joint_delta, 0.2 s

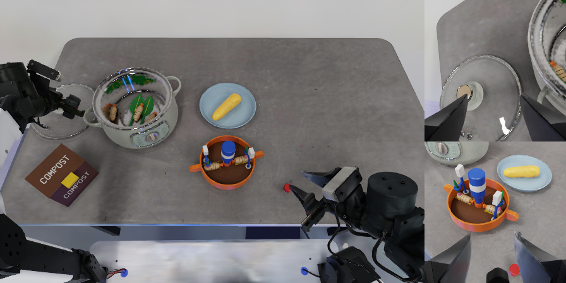R joints 21 26 40 -47 -16 -12, 178 -189 212, 63 53 -56, 64 -77 0, 40. L joints 16 90 73 -25 8 39, 443 407 190, 73 8 -68, -28 -88 -40, 52. Camera -3 3 739, 47 0 -88, -2 -100 0

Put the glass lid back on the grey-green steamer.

R500500500500500500501 L539538512541541426502
